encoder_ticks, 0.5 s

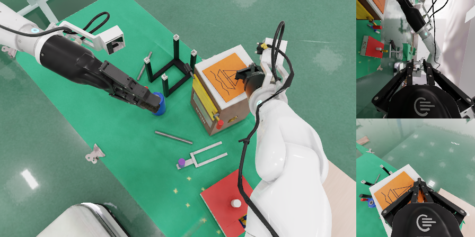R joints 104 -76 -71 50 -108 -44 87, 722 16 304, 63 45 -63, 58 -82 -1, 0. L joints -58 25 39 -80 22 65 -86, 403 66 462, 32 -94 -11, 6 -9 99, 31. Camera 307 -105 895, 24 25 -94, 72 -69 0
3227,1178,1240,2616,818,1545,3037,0,1385,2328,2492,1139,2293,2782,1072,31

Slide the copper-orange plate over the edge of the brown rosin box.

3218,1212,1217,2743,740,1525,3166,0,1622,2406,2405,1114,2210,2624,1295,30
